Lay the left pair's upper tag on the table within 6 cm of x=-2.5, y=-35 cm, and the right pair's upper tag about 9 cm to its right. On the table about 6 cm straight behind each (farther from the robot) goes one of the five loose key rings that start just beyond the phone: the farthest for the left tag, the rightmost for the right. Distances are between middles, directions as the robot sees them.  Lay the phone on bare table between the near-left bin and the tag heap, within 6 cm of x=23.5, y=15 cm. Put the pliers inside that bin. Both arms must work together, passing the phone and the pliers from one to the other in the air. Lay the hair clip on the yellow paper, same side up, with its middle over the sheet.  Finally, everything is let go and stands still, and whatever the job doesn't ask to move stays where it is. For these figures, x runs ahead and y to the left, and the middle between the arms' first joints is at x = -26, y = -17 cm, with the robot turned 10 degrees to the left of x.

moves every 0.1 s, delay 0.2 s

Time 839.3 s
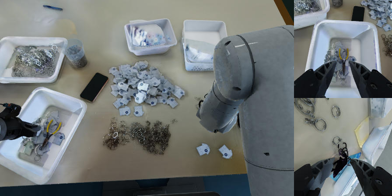C565 R591686319558574535546436561048e542561290 L395670300511593536595500470033e407540244

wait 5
R504507504e503507503
R513521511500498500500e509521509
R518525511e511525510
R513515502e507515506
R504505499
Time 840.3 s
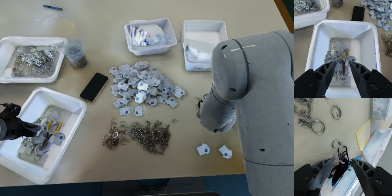C565 R593691322557574536544435562048e543565292 L395670300511593536595500470033e407540244

hold
hold
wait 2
R501500500500500500462
R501500500500500500461
R500500500500500500474
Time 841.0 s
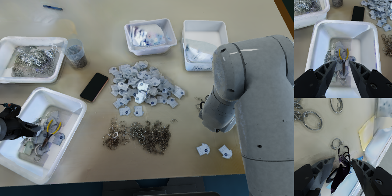C565 R595694322557574536544436562042e544568294 L395670300511593536595500470033e407540244

R500500500500500500475
R500500500500500500475
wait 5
R497492501
R495485501
R485480503
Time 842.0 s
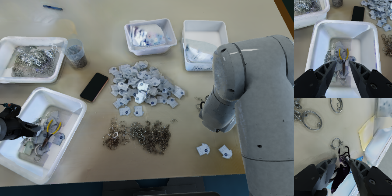C565 R595693322557574536544436563036e544568293 L395670300511593536595500470033e407540244

R478479504
R483487505
R493495503
hold
hold
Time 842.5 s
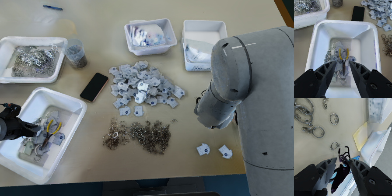C565 R590686323557574536544435562036e541561290 L395670300511593536595500470033e407540244

hold
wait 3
R499501510500498501490e501501501
R499506532500495502490e503507504
R502509558501491502490e506516507
R506508572502488501490e508522509
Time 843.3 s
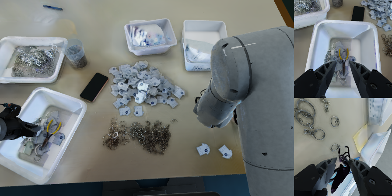C565 R588687329554575538543437565036e542563291 L395670300511593536595500470033e407540244

R510504572501487499490e508524509
R512501560500489497490e508522507
R510499539500493497490e506515505
R506500515e503507502
R504501502
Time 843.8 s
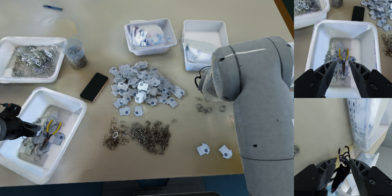C565 R590689358547574548529436571036e544570294 L395670300511593536595500470033e407540244

R503501499
R502501499
R502501499
R502501499
hold
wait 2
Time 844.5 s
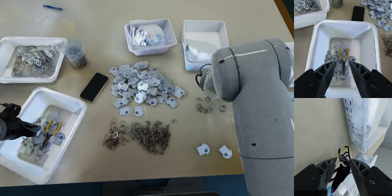C565 R591689360547574548528436571036e545572295 L395670300511593536595500470033e407540244

hold
R500506500
R500512500
R500510499
R500506499
R499504501
R499503500
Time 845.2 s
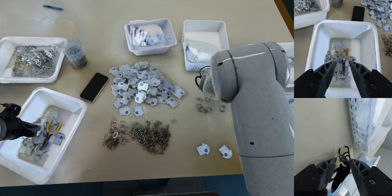C565 R591692360547574548528436572036e545574295 L395670300511593536595500470033e407540244

hold
R499501500500500500514
R499501500500500500514
R499500500500500500511
hold
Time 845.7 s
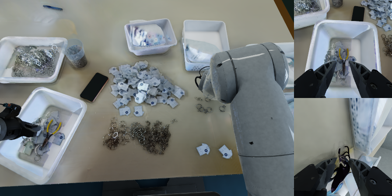C565 R591693360547574548528436572042e545575295 L395670300511593536595500470033e407540244

hold
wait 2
R493488492
R485476485
R479465481
R479460479
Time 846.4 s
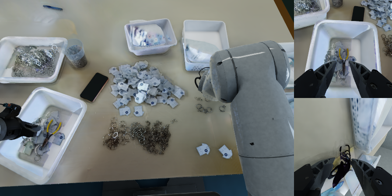C565 R589689356547574548528436572048e544571294 L395670300511593536595500470033e407540244

R487474488
R495489498
hold
hold
hold
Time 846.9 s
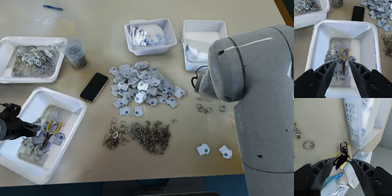C565 R584679351547574548528436572048e540560290 L395670300511593536595500470033e407540244

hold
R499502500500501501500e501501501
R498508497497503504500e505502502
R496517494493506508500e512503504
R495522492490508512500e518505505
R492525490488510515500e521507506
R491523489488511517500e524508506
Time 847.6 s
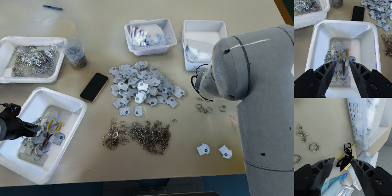C565 R582683349543581540537444574048e542561290 L395670300511593536595500470033e407540244

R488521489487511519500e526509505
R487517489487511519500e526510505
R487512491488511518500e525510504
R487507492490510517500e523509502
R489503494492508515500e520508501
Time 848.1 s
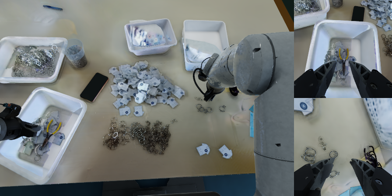C565 R576693343520597513563478574048e554564293 L395670300511593536595500470033e407540244

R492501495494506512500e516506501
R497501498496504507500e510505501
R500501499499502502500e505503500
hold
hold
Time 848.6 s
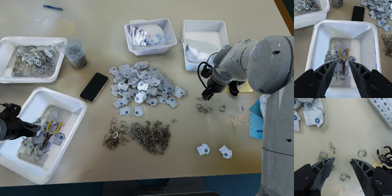C565 R571694341500600500573500568048e561567294 L395670300511593536595500470033e407540244

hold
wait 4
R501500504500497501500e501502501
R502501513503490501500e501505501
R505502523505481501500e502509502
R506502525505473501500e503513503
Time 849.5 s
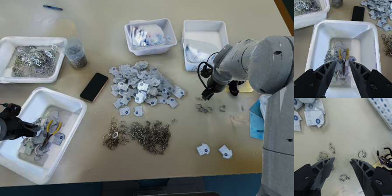C565 R571694343499600502569499572048e562568294 L395670300511593536595500470033e407540244

R509502525504468500500e503515503
R512502518501466498500e503517503
R515502511498467497500e504517503
R517502504496471496500e504515502
R517502500496477496500e503512502
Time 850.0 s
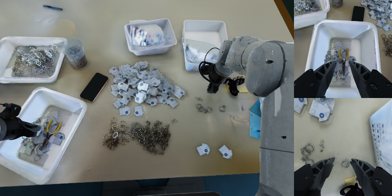C565 R574694353496600506524495597048e563573295 L395670300511593536595500470033e407540244

R512502498497486497500e501509501
R507502498498495498500e501505501
R503502499
R501502499
R500502499
